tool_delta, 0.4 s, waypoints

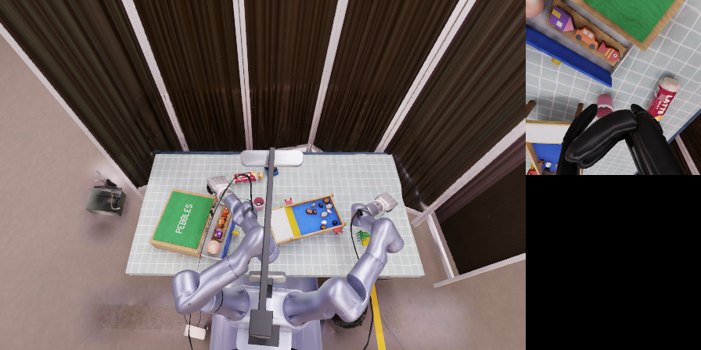R 537 1241 565, -28 87 40, 80 -1 60, 90, tips -38 76 130, -48 151 136, -43 80 79, -55 82 65, -70 76 55. L -195 1120 570, 20 97 10, -36 -3 93, 40, tips 27 90 116, 51 119 138, 44 69 83, 55 73 67, 70 70 57. Camera 1348, -1 86 51, 100 1 0

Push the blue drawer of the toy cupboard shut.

R503490506506478492505t500502499i500500500l500500500 L500500500500500500507t500501499i500499500
